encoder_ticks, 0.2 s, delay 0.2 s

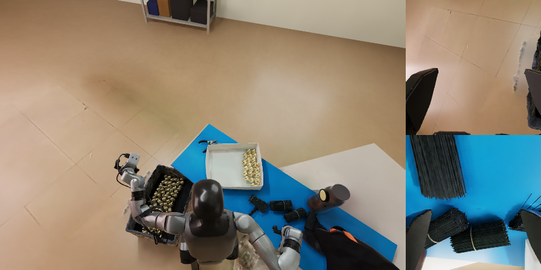R joints 73 -43 -55 -28 -111 -52 -18, -11 -364 87, 22 -8 -97, 38 92 1, 81. L joints -33 65 13 6 16 55 -50, 329 427 171, 68 35 -65, -18 -78 -60, 82. Camera -157 37 1233, 53 -2 -85, -3 -100 0
2875,1557,1424,1730,783,1455,1844,81,1673,2791,2197,2112,2233,2672,1479,82

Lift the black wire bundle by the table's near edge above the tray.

2942,1400,1479,1890,770,1508,1771,81,1673,2791,2197,2112,2233,2672,1479,82
